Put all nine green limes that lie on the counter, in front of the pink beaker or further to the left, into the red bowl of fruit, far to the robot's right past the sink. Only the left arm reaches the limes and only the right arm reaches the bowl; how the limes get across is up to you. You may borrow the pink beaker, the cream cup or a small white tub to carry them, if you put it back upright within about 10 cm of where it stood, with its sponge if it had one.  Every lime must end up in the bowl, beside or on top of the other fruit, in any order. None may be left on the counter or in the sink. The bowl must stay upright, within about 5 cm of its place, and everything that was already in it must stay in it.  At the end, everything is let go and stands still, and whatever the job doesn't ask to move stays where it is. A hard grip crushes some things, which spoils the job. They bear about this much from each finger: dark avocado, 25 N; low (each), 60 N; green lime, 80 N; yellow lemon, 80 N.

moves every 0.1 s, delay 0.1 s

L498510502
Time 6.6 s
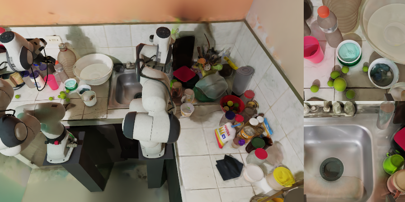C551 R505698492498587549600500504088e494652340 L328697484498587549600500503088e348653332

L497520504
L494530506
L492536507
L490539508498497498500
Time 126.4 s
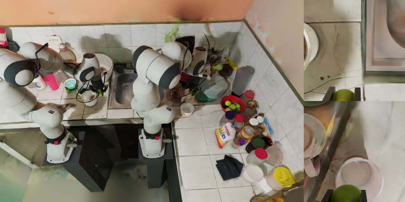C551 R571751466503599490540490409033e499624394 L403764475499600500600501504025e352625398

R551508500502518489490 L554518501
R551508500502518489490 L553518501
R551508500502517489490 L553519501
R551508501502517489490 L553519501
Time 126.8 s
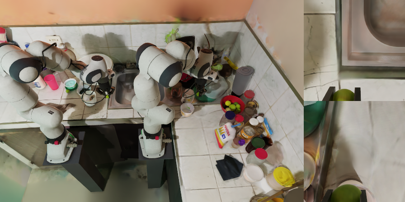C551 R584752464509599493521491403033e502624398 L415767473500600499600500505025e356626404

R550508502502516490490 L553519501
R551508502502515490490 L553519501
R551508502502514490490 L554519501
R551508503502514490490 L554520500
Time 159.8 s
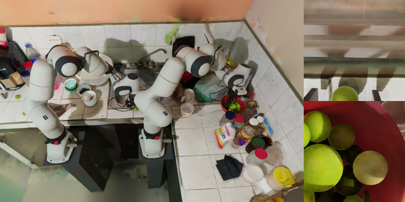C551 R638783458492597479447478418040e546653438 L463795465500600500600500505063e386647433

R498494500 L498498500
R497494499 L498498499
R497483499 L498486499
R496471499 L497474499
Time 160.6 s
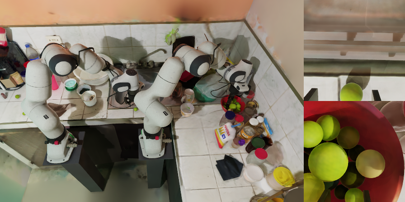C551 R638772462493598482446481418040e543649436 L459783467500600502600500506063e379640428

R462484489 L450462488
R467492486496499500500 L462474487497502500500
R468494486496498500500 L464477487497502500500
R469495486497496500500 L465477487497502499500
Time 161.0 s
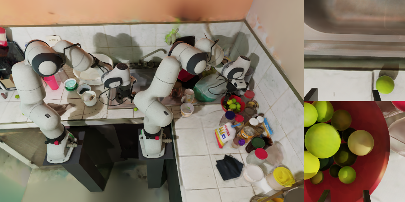C551 R631769463492598482446481418040e538644434 L446773467499600502600501506063e369632419

R468495487498495499500 L462474488497502499500
R473494487498496499500 L469478490498502499500
R470494488498494499500 L467475491
R468495488498493499500 L467473490498501498500
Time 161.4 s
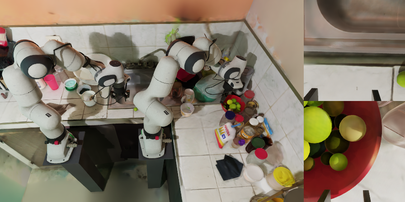C551 R625769463492598482448481417040e535641433 L436767466498600501600502506063e362628410

R465496489498491500500 L463471489497501498500
R468496489498492500500 L468475491498502498500
R462496490499489500500 L466475492498502498500
R456497491500486500500 L464476492497502497500
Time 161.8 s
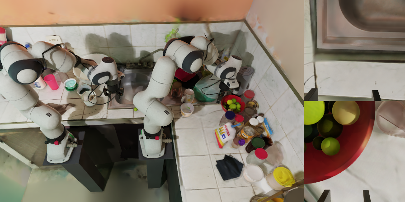C551 R618769463492598481453480414040e531638431 L426760465497600501600502506063e355625400

R458497491500487500500 L469480492497501497500
R452497493501484501500 L466481493497501497500
R449497494501482502500 L464481492497501497500
R456497493501484501500 L471484492496502497500
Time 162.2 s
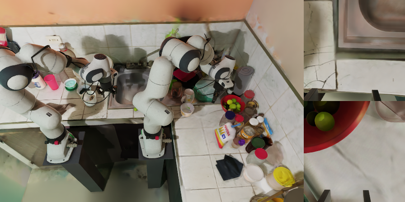C551 R608770464493598482463480409040e526635428 L415755465497600499600503506063e349624391

R454497493501482501521 L468486492496502496500
R451497493501480501521 L465488492496502496500
R458497493501482501520 L472491492496502496500
R454497494501481502507 L469493492496502495490
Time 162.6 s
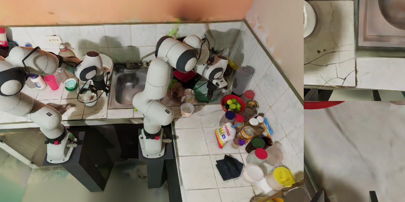C551 R597771466494598482476481405061e521631425 L403752465496600497600504506063e344625385

R451498494501478502500 L466494491495502495490
R459498493501481501500 L473495492496502495490
R455498494502480501500 L469497492496501495500
R452498494502478502500 L467499492496502495500
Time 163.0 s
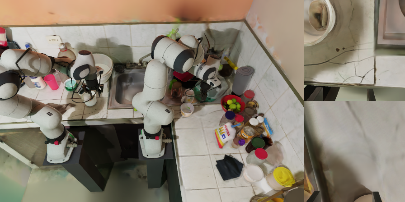C551 R586771468494598482491482402061e517629421 L393752464496600494600504506053e340626379

R459497493501480501500 L473500492496502495500
R456497493501479501500 L469502493496502495500
R453497494502477501500 L466503494497502496500
R460498493502479501500 L472502495497502496500
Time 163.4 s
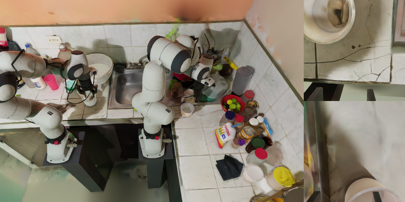C551 R575772469495598483509483402061e512627418 L382754462498599490600503507053e338626376

R457498493502478501500 L468502496498503497500
R454498493502476502500 L463503496498503497500
R460498493501479501500 L468502497499503498500
R457498494501478501500 L465502497499503498500
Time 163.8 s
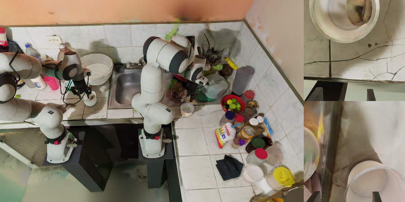C551 R564772471495598483527485405061e509626415 L372756462499599487600502508053e337627373

R454498494502476501500 L462503497499503498500
R462498493502479501500 L468502497499504498500
R458498492502478502500 L465502497499503497500
R456498492502476502500 L462503497500503498500
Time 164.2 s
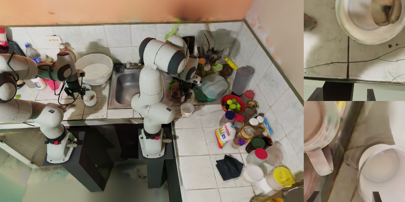C551 R553773473496599483543487411061e505625412 L361758461499599486600502507053e337628372

R462498492502480502500 L468502498500503498500
R458498493502479502500 L466503498500503498500
R454499493502477502500 L463504498501504498500
R460498492502480502500 L469503499501504498500
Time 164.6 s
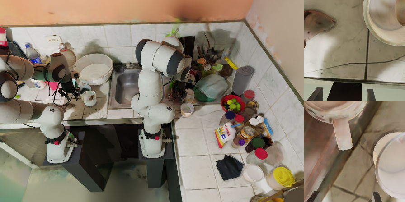C551 R543773474497598483560488421061e502625410 L350759460499599484600503507053e338628370

R456499492502480503500 L466504499502503497500
R454499492502478504500 L463504500503503497500
R461499492502482503500 L469504501503503497500
R456499492503481504500 L466505500504503498500
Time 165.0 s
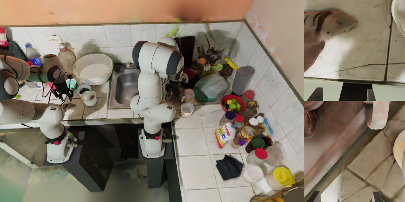C551 R532774474498598482573489433061e500624408 L339761460499599484600502507053e338628370

R453499492503480504500 L463506501504503498500
R459499491503483504500 L469505501504503498500
R456499490503483504500 L466506501504503498500
R454499490503482505500 L462507501504503498500
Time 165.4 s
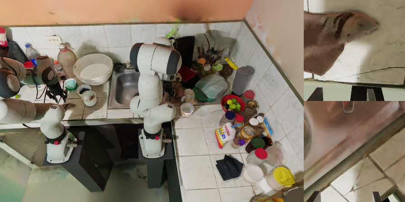C551 R521775475499598483583491445061e498624406 L329763459499599486600502507053e339628369

R461499490502484504500 L468506502504503498500
R458499489502483504500 L464508501504503498500
R455499488502483504500 L460510501503503499500
R462499488502485504500 L466510502502503499500
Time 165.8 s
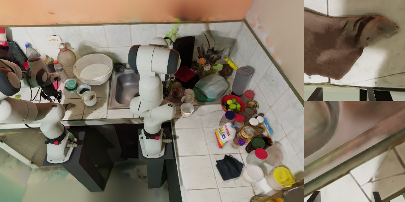C551 R510775475498598482591494458061e497624405 L318764459500600490600501507053e340628369

R459499486503485503500 L463511501502503499500
R457499485503485504500 L459512502503503500500
R464499485502487503500 L463510503502503500500
R462499484502487503500 L458510503502503500500
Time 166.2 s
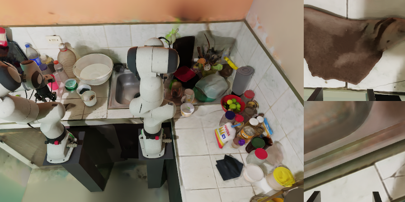C551 R498776475498598483595496470061e495624404 L309766458500600493600500507053e340627372

R460500484502487503500 L454510503502503500500
R466500484502489503500 L459508504501503500500
R463500482502490503500 L455510503501502500500
R461501481502492503500 L452511503501503500500
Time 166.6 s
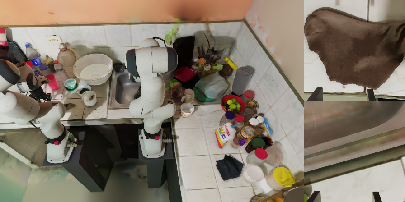C551 R487777473498598483598498478061e494624403 L299768458501600496600499507053e338626377

R469501483502494502500 L458510502501503501500
R467503481502496501500 L454511501
R465505480 L451511501501503501500
R470505481 L457509501
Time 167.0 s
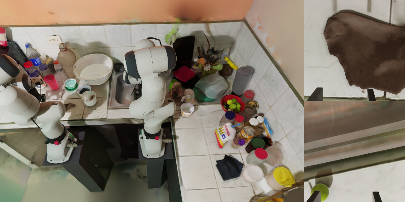C551 R476777471497599484599500483061e493624403 L288770458501600498600500506053e335625383

R468509479 L453511501
R467513478 L451511501
R474513480 L459510503501501500500
R483513483 L456511504
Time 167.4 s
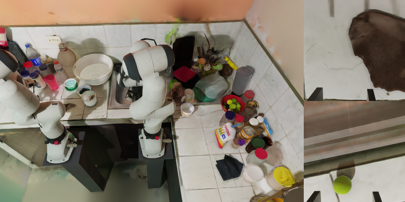C551 R465779468497599485599500483061e491624403 L276772456500600499600500506053e332625390

R491512486 L454512504
R497510489 L460511505
R499509490 L457511505
R500507491 L458511506
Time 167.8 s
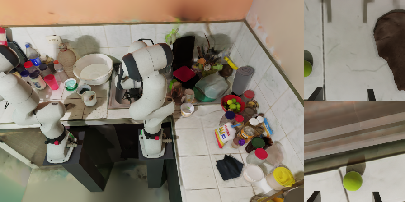C551 R463780467498599485599500483061e490624404 L266774456501600500600499506053e329625399

R500506491 L459511506
R500506491 L467509505
R500506491 L471509504
R500505492 L474507504
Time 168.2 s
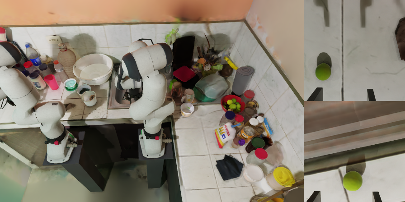C551 R463781466497599485599500483061e490624404 L258776456501600499600499506053e327627407

R500504494 L475506504
R500502497 L476505504
L477505503
L478505502
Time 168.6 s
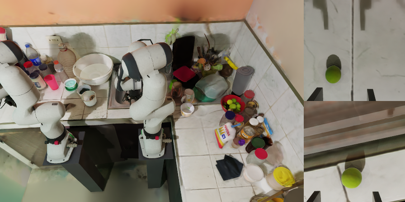C551 R463782464498599484599500483061e490624405 L254777457500600499600500506053e325628412

L480505501
L480505502
L483505503
L486504503
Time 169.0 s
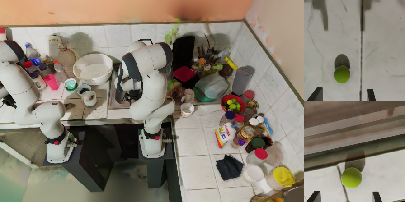C551 R463782464498599484599500483061e490624405 L251777456500600499600500506053e325629414

L489504504
L491504504
L492503505
L493503504
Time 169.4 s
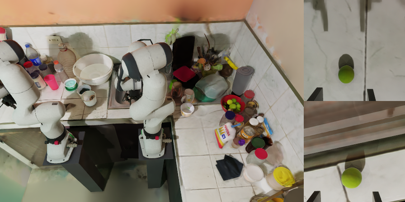C551 R463782464498599484599500483061e490624405 L250778456500600499600500506053e324629416

L493503503
L495503502
L497502501
hold
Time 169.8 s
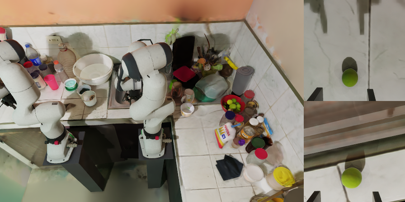C551 R463782464498599484599500483061e490624405 L248779457500600499600500505053e324630418

hold
L501498500
L501498500
L501498500
L502498500
L502498500
L502498500
L502498500
L502498500
L502498500
L502498500
L502498500
L502499500
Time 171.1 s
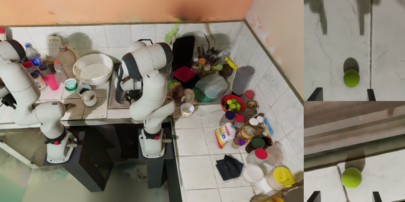C551 R463782464498599484599500483061e490624405 L248779457500600499600500505053e323630419

L502499499
L502500499
L502501498
L502501498
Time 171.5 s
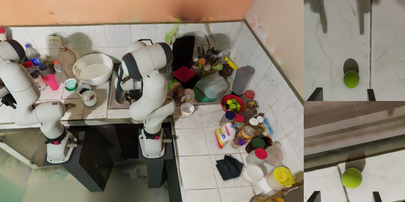C551 R463782465498599485599500483061e490624405 L248778457500600500600500505053e324630418

L501500499
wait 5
R502509498 L501509499
R503518497 L502518497
R503527497 L501526497
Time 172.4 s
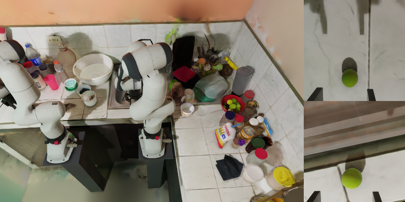C551 R463782465497599485599500483061e490624407 L249779457501600500600499505053e323630419

R503535495 L499533497
R503537494 L496538497
R502535494 L494541498498500502500
R501528495 L493540498497500502500
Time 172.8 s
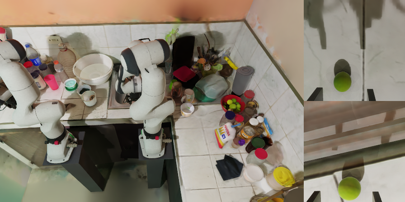C551 R464790464498599486598499481061e488626415 L251786456501600502600499505053e321632423

R499520497499497501500 L492537499497500502500
R498512500499497501500 L491530500
R498507501499497501500 L490524501
R498505501500497501500 L490517502
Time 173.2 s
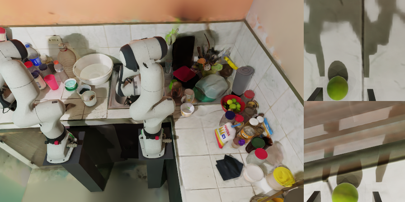C551 R464794464498599485598499481061e486627422 L251793455501600500600499505053e319635428

R499504500500497501500 L491513502
R499505499500497501500 L492511502
R499505499 L492510502
R499504499500499500483 L493511502
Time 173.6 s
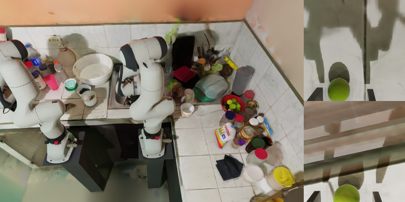C551 R464794464497599485599500483061e486627423 L251793455501600500600499505053e318636430

R499503499500499500483 L493511502
R499501500500500500483 L494510501
L495508500
L497505500
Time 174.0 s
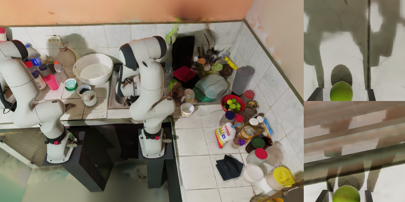C551 R464796464498599485599500484044e485628424 L249795456500600499600500505053e317638431

L498502501
hold
L501497500
L501497500
